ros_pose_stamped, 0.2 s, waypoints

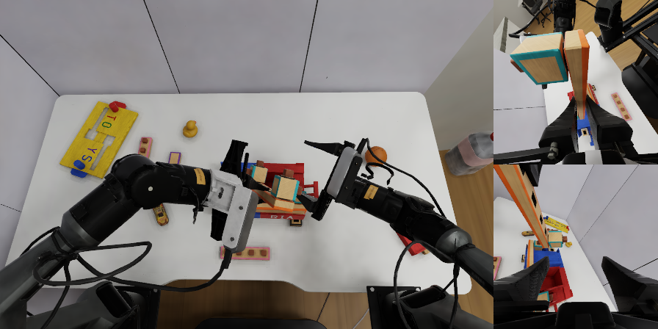R 268 -83 249, 54 81 -23, 79 -39 48, 96. L 189 4 317, 14 -71 -69, -88 24 -42, 15. Camera 12 8 854, 40 3 -92, 0 -100 -4
right_pose: {position: {x: 0.2676, y: -0.0828, z: 0.2486}, orientation: {x: -0.574, y: -0.532, z: -0.605, w: 0.144}}
right_gripper: {position: 0.0963}
left_pose: {position: {x: 0.1890, y: 0.0043, z: 0.3167}, orientation: {x: 0.498, y: -0.773, z: 0.365, w: 0.147}}
left_gripper: {position: 0.0155}

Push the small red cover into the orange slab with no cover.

right_pose: {position: {x: 0.2968, y: -0.1138, z: 0.2300}, orientation: {x: -0.624, y: -0.509, z: -0.588, w: 0.078}}
right_gripper: {position: 0.0967}
left_gripper: {position: 0.0000}
